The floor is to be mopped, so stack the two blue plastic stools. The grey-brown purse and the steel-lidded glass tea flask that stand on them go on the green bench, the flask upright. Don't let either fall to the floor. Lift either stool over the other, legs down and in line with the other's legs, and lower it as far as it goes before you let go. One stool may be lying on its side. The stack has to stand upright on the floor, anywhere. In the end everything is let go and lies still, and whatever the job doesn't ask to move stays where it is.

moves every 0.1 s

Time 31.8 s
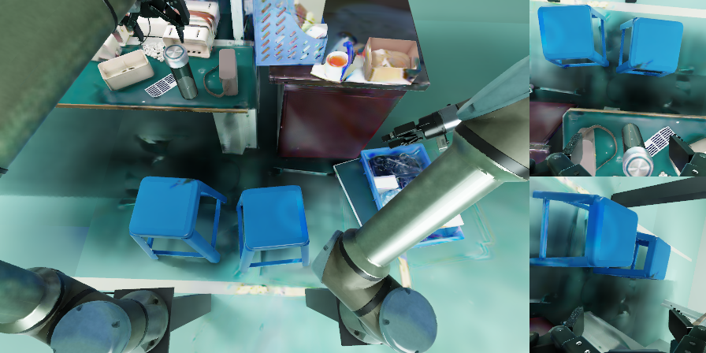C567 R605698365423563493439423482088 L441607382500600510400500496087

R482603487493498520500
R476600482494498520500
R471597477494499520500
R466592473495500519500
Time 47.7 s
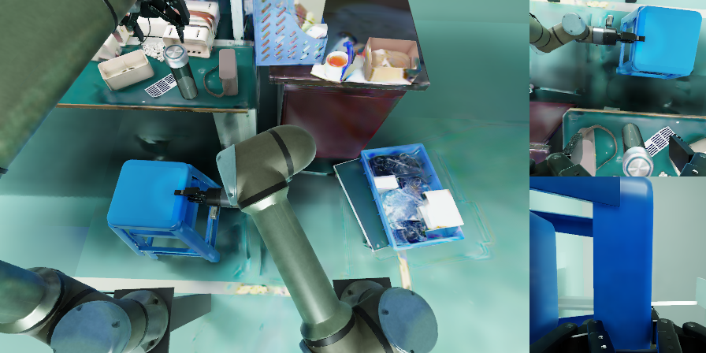C567 R413742334400494505506400500042 L441607382500600510400500496087

hold
hold
R499500501500500500540
R499500501500500500540
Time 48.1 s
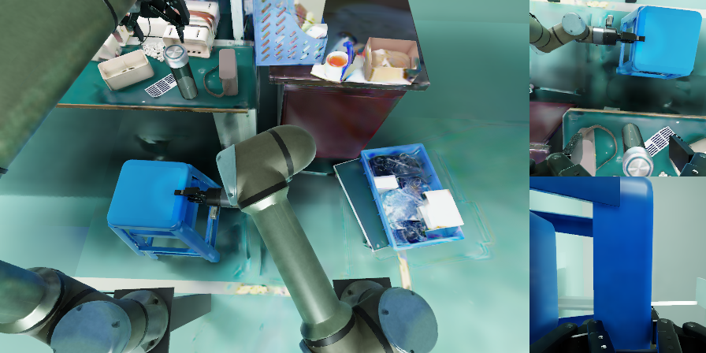C567 R413742335400494505506400500045 L441607382500600510400500496087

R499500501500500500540
R500501499500500500539
R501501499499500500527
R501501499499500500515
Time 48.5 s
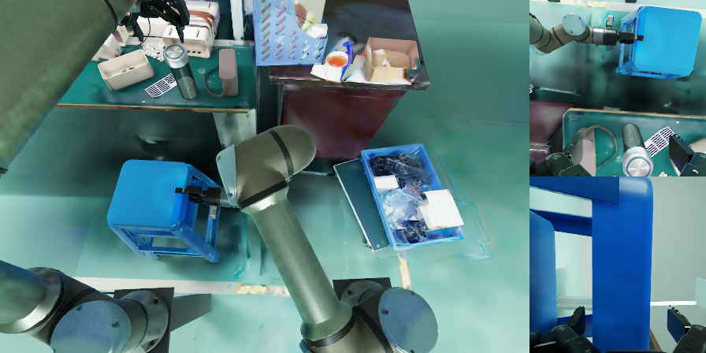C567 R413742335400494505506400500087 L441607382500600510400500496087

hold
hold
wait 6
R506500500
R512499499
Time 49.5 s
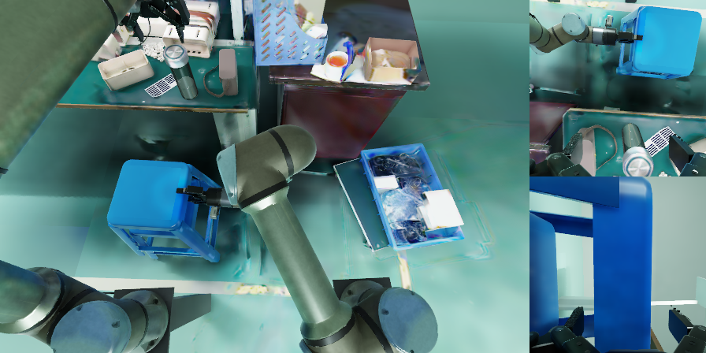C567 R414742334400494505506400501088 L441607382500600510400500496087

R516498499
R516496500
R515496501
R516496501
